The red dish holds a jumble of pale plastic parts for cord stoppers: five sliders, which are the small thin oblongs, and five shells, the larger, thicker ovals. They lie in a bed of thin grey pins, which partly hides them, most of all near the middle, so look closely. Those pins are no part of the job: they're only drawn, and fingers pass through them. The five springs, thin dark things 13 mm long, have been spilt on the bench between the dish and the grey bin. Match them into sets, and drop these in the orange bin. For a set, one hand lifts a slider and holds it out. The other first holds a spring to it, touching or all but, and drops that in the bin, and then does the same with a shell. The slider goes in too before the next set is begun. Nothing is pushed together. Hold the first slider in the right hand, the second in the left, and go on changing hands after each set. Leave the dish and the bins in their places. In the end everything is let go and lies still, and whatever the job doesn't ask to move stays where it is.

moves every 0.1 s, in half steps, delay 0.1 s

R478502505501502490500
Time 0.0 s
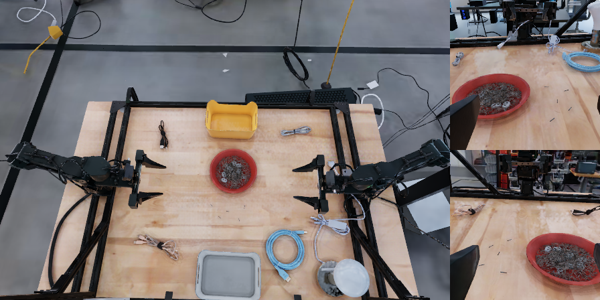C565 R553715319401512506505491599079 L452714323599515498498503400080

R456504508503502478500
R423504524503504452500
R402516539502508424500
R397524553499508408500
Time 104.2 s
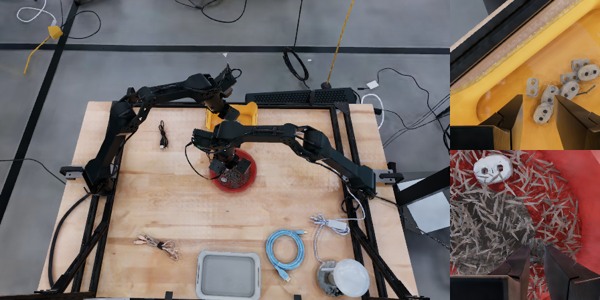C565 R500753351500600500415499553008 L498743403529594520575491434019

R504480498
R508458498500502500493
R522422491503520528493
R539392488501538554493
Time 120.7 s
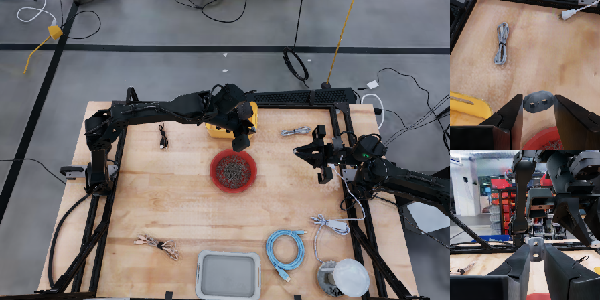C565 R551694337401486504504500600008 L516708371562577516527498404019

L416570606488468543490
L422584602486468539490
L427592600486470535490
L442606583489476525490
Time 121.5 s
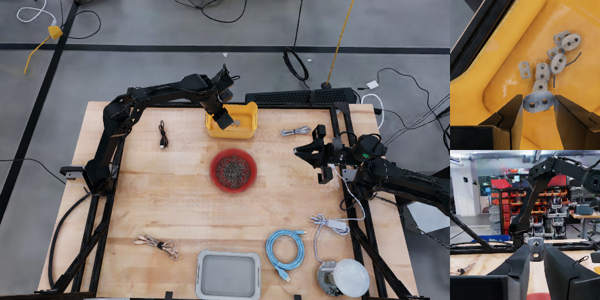C565 R551694337401486504504500600008 L496741399529594519554500416019

L498510500
hold
hold
hold
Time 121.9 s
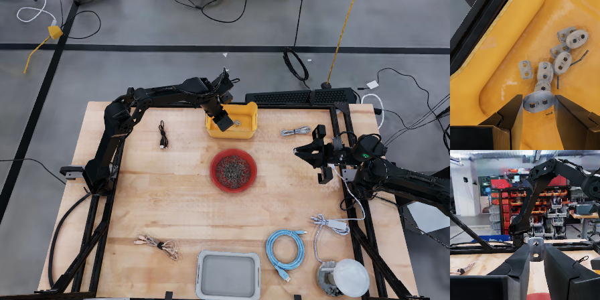C565 R551694337401486504504500600008 L495742399529594519554500416019

hold
R497500522500510498493 L498482498500500500514
R492502542500518494493 L496462498500500500510
R476506583493530478493 L477428479502502498508
R462512610488540463493 L460406460504504496500
R448522621481540449493 L435414434507506488500
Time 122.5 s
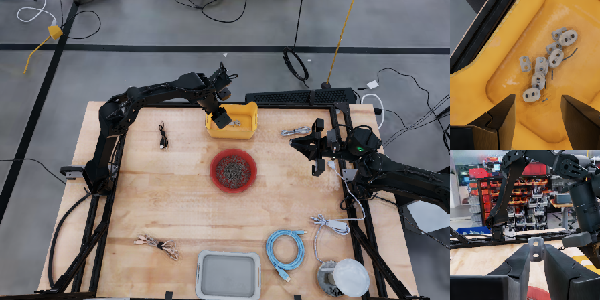C565 R545696354404506526526503596008 L490727393532593520553500415029

R440532617473536438493 L422430418511508481500
R434540611470530432493 L413452409515508477500
R432546605468526432493 L413464403515510475500
R429556596466520432493 L411478405513512477500
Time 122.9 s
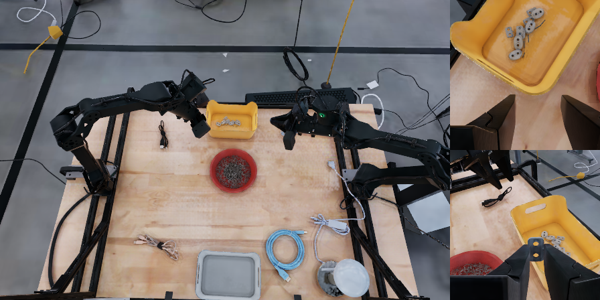C565 R533705374422551537546506589008 L475718377546585525548500412029

R429564592466518432493 L415486409511514479500
R432580582467514434493 L437494433507512484500
R432590577469512438493 L456498456502508492500
R443608559476508453493 L479498481
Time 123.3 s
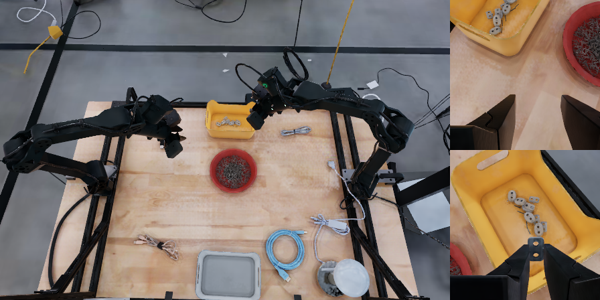C565 R518724392462589525557502582008 L462715363557578526541500409029

R456616546482504467493 L494500494
R473592527491502485493
R487560513
R496528504502500500514
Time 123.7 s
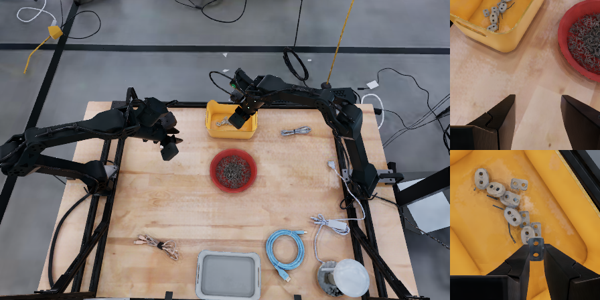C565 R514740397471594520558501582008 L461715362557578526541500409029

R498512500500500500510
R500502500500500500508
hold
hold
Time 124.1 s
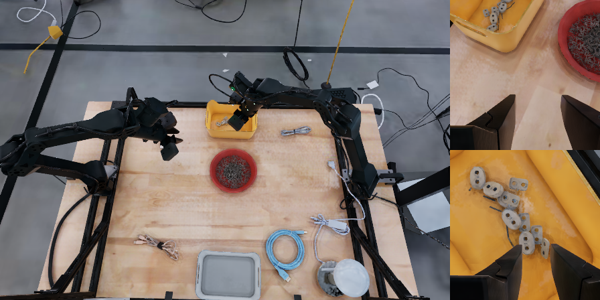C565 R514742397472594520558500582018 L461715362557578526541500409029

hold
hold
R502476500
R502450498
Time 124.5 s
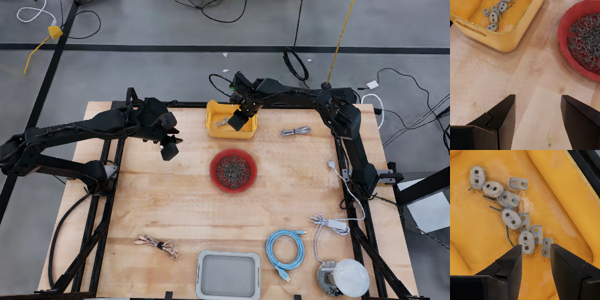C565 R514741397472594520558500582018 L461715362557578526541500409029

R525408485507502510500
R550382473515502521500
R583400454522502531500
R605428441526504535500
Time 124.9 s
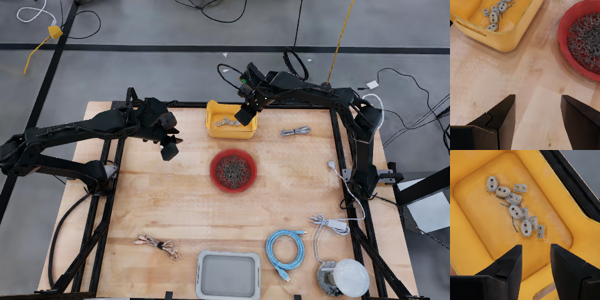C565 R525719390458586530559500581018 L461715362557578526541500409029

R589468451519504525500
R562484465511504515500
R531496484506502506500
R510498495
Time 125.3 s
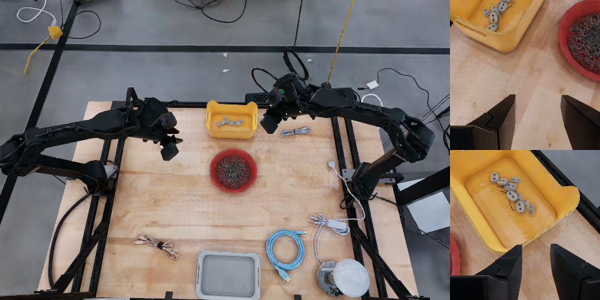C565 R536716384451579537560500580018 L461715362557578526541500409029

hold
hold
hold
hold
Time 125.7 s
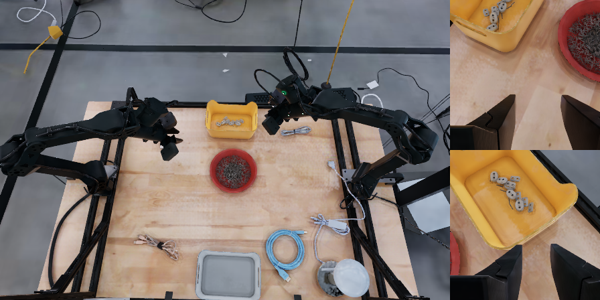C565 R536716384451579537560500580018 L461715362557578526541500409029

hold
hold
hold
hold
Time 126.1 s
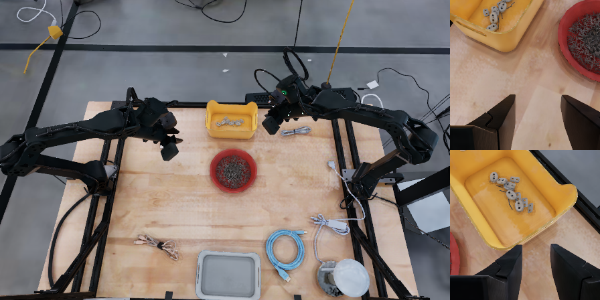C565 R536715384450578537560500580018 L461715362557578526541500409029

hold
hold
hold
hold
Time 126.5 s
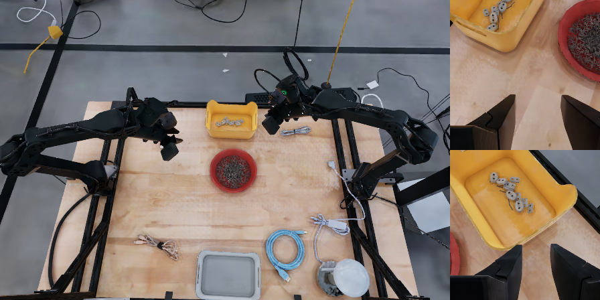C565 R536715384450578537560500580018 L461715362557578526541500409029

hold
hold
hold
hold
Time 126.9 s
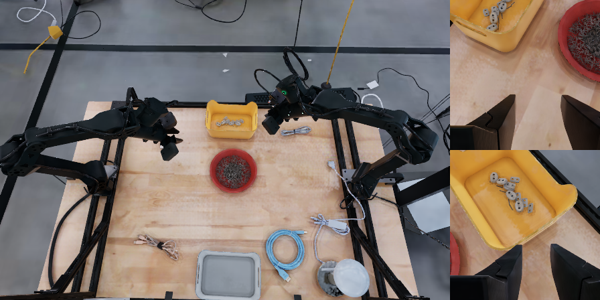C565 R536715384450578537560500580018 L461715362557578526541500409029

done
